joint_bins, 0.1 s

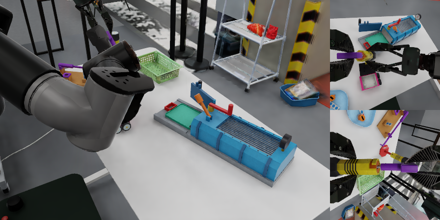R joints -64 -58 86 -132 -37 24 -5, 418 37 224, 47 77 -43, 85 -26 45, 33. L joints -86 71 -71 -145 31 50 -50, 389 102 321, 27 -49 -83, -89 19 -41, 13. Camera 63 -853 722, 40 70 -59, 87 -50 0

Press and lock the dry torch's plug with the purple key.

128 128 128 128 128 128 128 0 130 125 135 130 145 140 138 0
